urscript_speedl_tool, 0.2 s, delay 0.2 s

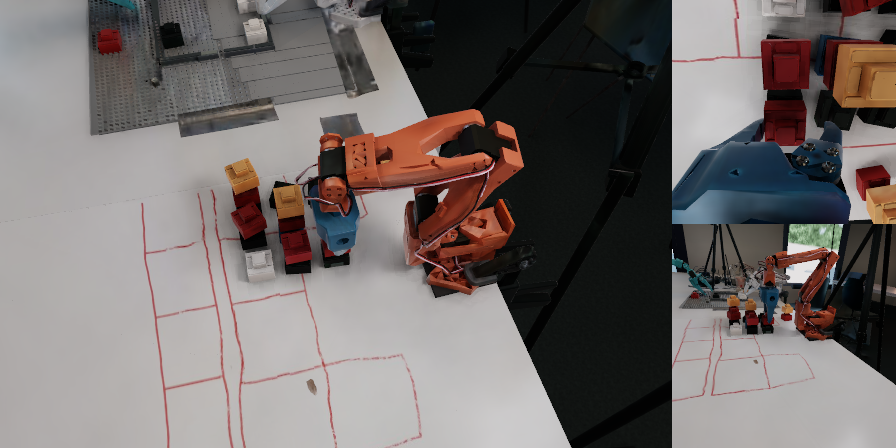R -3 610 353, -1 100 3, -21 -3 98, 44. Camera 658, 0 85 52, 100 0 0

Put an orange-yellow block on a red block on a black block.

speedl(in_tool([-0.018, 0.014, -0.111, 0.00, -0.01, -0.01]), a=5)
rq_move(156)
